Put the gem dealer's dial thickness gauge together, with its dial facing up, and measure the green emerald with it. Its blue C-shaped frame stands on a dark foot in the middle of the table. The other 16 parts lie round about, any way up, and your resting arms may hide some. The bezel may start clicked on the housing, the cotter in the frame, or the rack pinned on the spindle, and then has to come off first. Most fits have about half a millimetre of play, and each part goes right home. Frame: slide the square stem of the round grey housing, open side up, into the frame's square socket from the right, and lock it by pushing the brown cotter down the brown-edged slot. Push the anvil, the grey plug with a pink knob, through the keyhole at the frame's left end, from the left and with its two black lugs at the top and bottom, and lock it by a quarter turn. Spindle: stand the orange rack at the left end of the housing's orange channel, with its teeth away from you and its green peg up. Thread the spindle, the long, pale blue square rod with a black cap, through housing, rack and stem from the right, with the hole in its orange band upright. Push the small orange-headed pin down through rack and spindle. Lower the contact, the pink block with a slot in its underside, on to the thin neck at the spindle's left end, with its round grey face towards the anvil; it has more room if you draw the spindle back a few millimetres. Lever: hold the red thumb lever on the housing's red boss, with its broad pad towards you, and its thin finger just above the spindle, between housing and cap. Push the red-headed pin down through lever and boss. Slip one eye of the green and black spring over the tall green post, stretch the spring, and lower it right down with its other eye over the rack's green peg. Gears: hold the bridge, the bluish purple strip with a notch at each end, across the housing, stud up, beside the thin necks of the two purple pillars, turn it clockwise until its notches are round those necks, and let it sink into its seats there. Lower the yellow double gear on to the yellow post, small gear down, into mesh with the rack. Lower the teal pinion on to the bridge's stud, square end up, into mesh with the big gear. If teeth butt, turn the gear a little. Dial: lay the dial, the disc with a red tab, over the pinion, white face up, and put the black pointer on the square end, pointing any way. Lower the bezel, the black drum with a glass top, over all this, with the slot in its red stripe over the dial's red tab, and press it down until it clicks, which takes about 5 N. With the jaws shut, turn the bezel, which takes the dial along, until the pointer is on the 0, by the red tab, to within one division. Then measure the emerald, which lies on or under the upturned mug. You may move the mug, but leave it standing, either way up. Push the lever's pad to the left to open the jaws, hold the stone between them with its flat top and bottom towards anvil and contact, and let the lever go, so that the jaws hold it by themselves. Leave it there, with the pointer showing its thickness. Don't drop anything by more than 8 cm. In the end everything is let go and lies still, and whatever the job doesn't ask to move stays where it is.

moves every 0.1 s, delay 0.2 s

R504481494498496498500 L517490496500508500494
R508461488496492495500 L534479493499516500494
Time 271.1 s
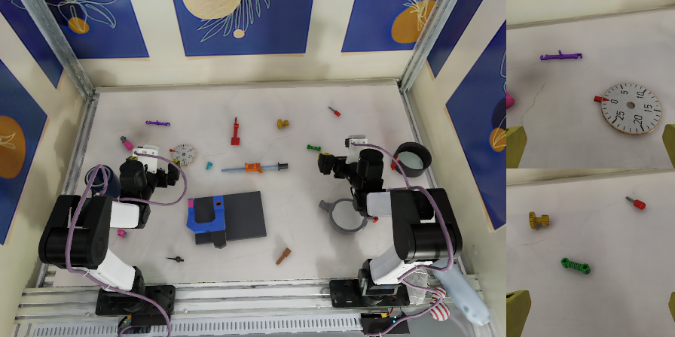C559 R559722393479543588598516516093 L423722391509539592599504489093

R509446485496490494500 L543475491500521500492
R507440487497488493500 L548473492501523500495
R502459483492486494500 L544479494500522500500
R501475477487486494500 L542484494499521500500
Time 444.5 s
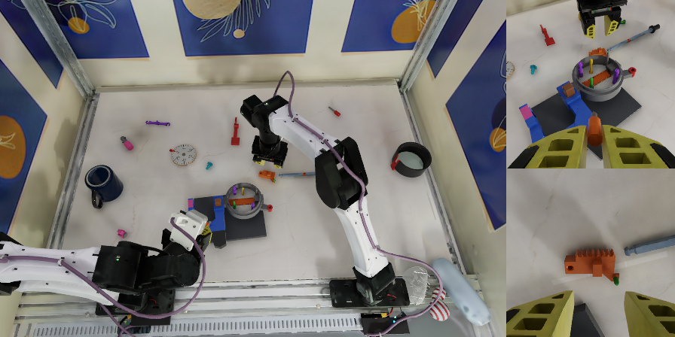C559 R507729384501600500596499473031 L467693323545548576586499450008

R498510502500500505500
R499508502500500504500
R501508500499500503500
R501508501
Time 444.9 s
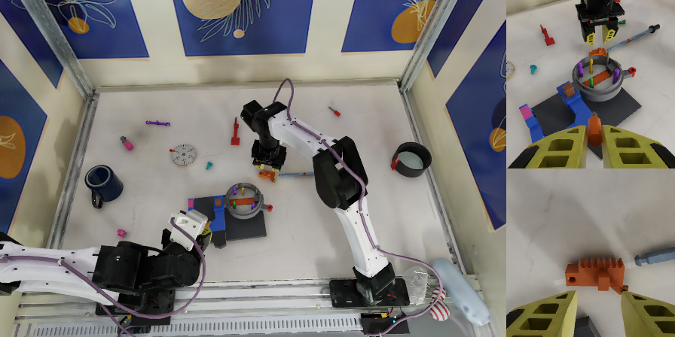C559 R506733384499600501596501473029 L467693323545548576586499450008

R502508500
R503509499
R503509498
R502508498498500502500
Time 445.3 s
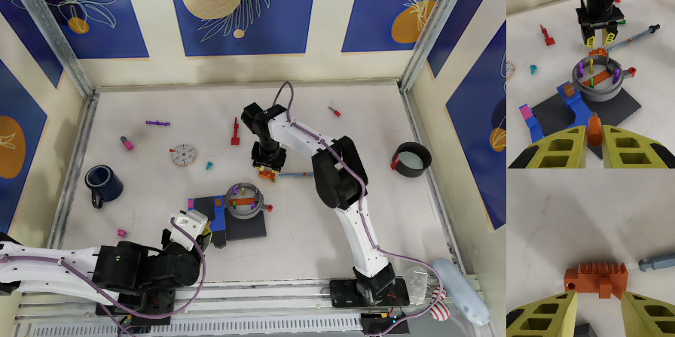C559 R506736384499600501596501473029 L467693323545548576586499450008

R502505499
R501503500
R502503500
R502503499
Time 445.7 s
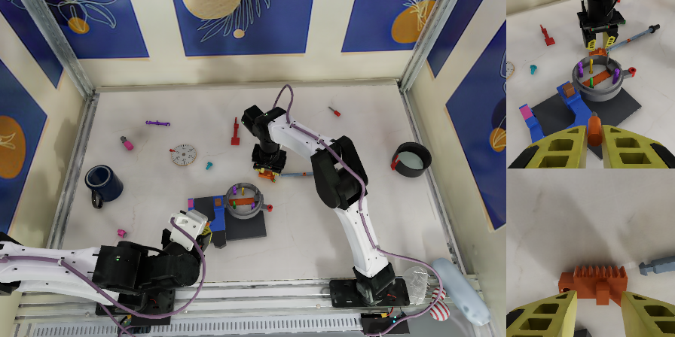C559 R506737384499600500596501473029 L467693323545548576586499450008

R502503499
R502503499
R502502499
R502501500
R502500501
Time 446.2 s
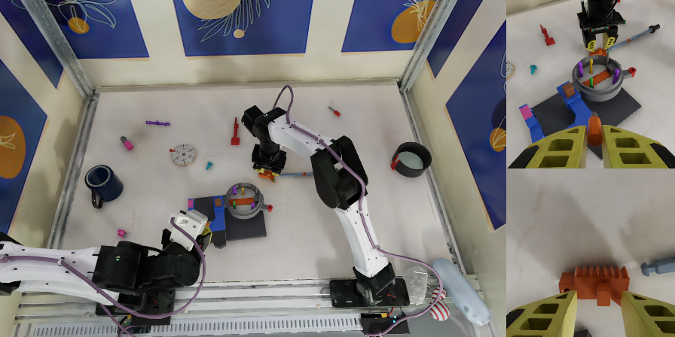C559 R506738383498600500596502473029 L467693323545548576586499450008

hold
hold
hold
hold
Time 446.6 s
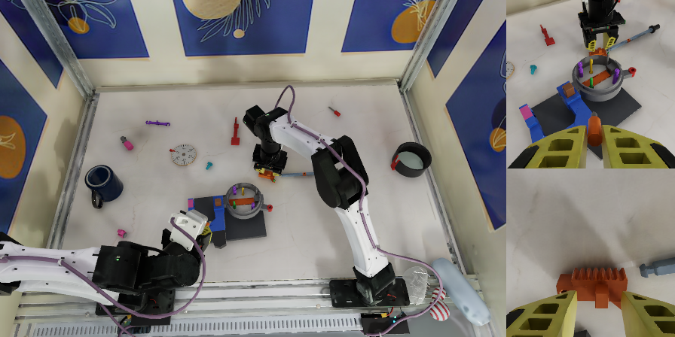C559 R506738384497600499596502473029 L467693323545548576586499450008

R500500500500499500472
R500500500500499500472
R500500500500500500491
R500500500500500500492
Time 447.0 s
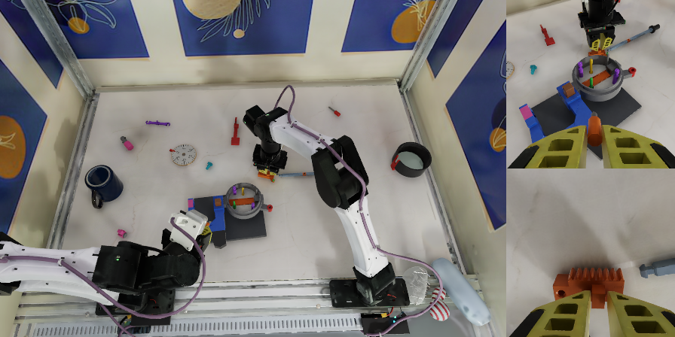C559 R506738384497600499596502473009 L467693323545548576586499450008

R500500500500500500492
R500500500500500500492
R499485499
R498469497500499500492
R493452489501496500492
R486438482501493500492
R480433469501490500492
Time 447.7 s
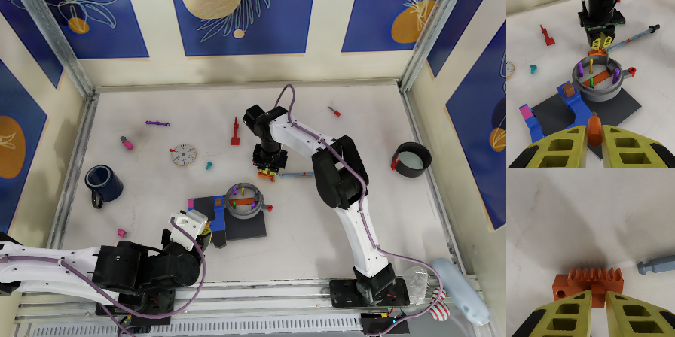C559 R507737383498600499596502474008 L467693323545548576586499450008

R474432459501487501492
R472439450500485500492
R473445448499484500492
R477457452499485499492
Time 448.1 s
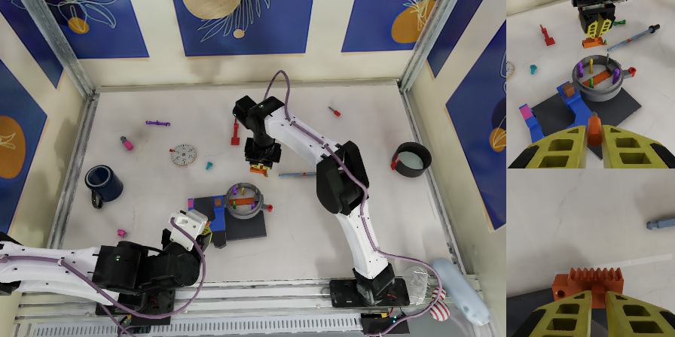C559 R499720378496600501598505483008 L467693323545548576586499450008

R482468458499487499492
R487475464499490499492
R490477472500492500492
R492478479501494501492
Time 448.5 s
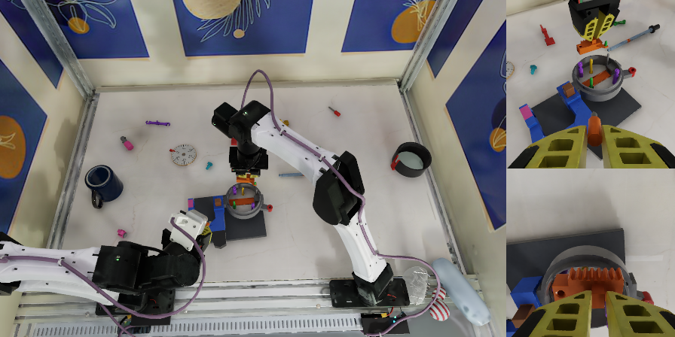C559 R491712366496600500600504497008 L467693323545548576586499450008

R494483484502496502492
R495487487502497502492
R496491488501497502492
R496496490501497501492
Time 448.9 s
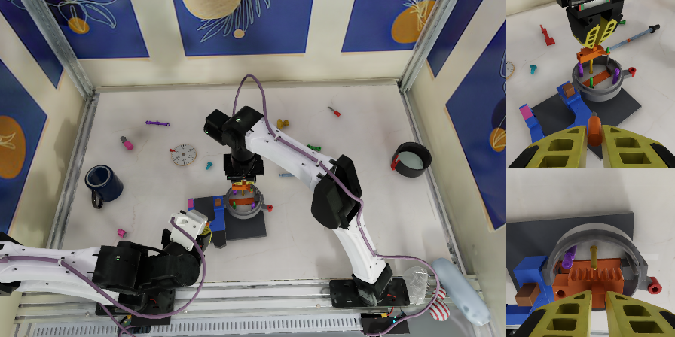C559 R488711360497600499600503503008 L467693323545548576586499450008

R494499491501497502492
R492499492502497502492
R491498492503497503492
R492494493503497503492
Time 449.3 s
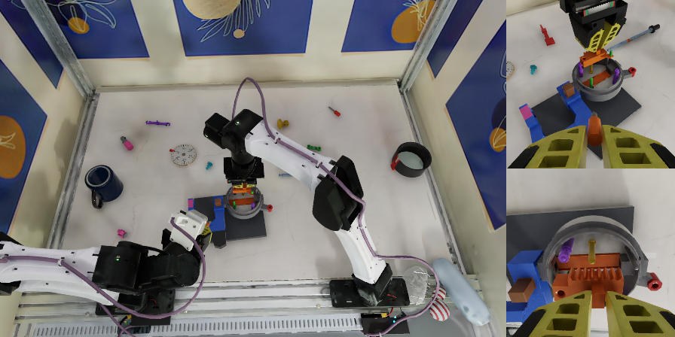C559 R488712358498600498600502505008 L467693323545548576586499450008

R493491495503498503492
R494489497503499504492
R495489497503499503492
R495489496502499503492
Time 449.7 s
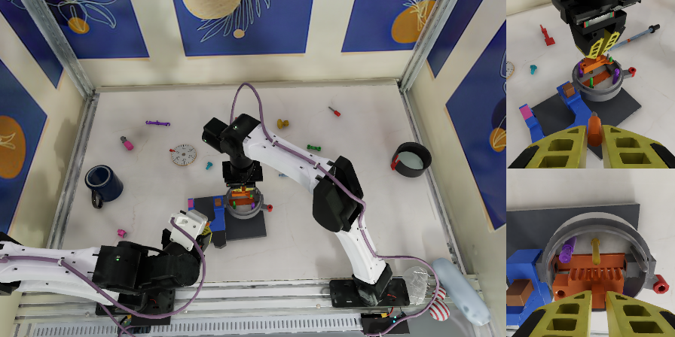C559 R487714357498600498600502506008 L467693323545548576586499450008

R495489496502499503492
R496490497502499503492
R497492498
R498496499
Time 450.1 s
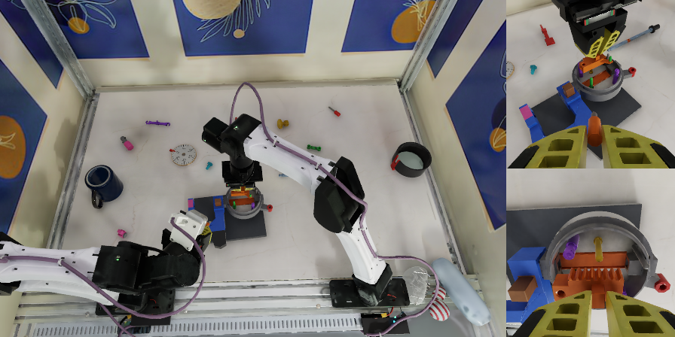C559 R487712356496600499600504507008 L467693323545548576586499450008

hold
R499503500
R499502500
R499502500
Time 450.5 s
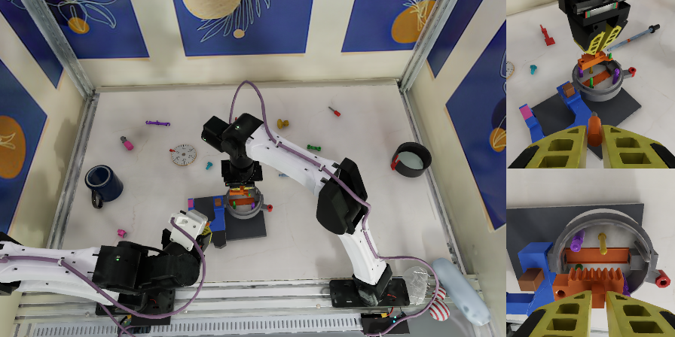C559 R486710356494600500600506508009 L467693323545548576586499450008

R500502500
R500502500
R500502500
R500502501
R500502501
R500502500
R499505500499499499492
R498508499
R498509498498498499492
R499512498498499498492
R501515498498499497492
R502517498498499497492
R502516498498499497492
R501512498498499498492
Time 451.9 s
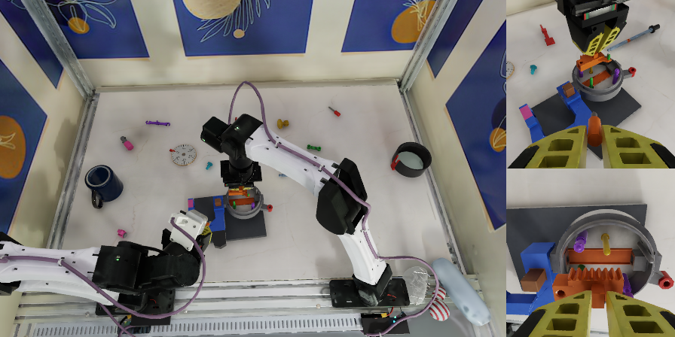C559 R486711356494600500600506508009 L467693323545548576586499450008

R500509499
R500509499
R501509499498499498492
R501509499498499498492
